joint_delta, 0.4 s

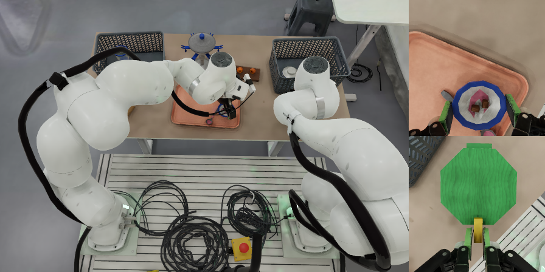R joints -11 -38 29 -161 9 131 59, 355 -350 104, 14 -17 -98, -77 -63 0, 12. L joints -40 17 -9 -117 2 141 17, 404 -69 35, 6 -12 -99, -91 -41 0, 74. Camera -226 25 1047, 45 0 -89, 1 -100 1

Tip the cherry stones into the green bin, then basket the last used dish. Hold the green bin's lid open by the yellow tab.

R484624347672560287357488 L444517486587522446383459
